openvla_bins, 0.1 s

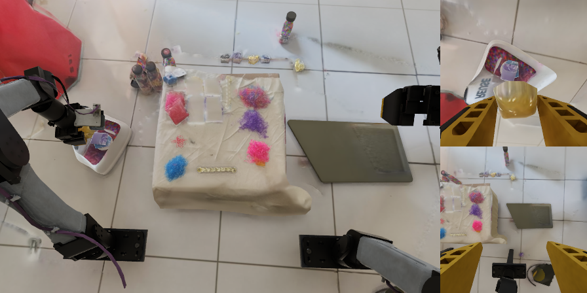R 360 -71 466, -2 -15 99, 100 1 2, 93. L -434 -49 809, 6 32 95, 14 94 -33, 53. Camera 962, 0 -31 -95

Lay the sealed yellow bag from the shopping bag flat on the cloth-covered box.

128 128 128 128 128 128 255 128 128 128 128 127 128 34
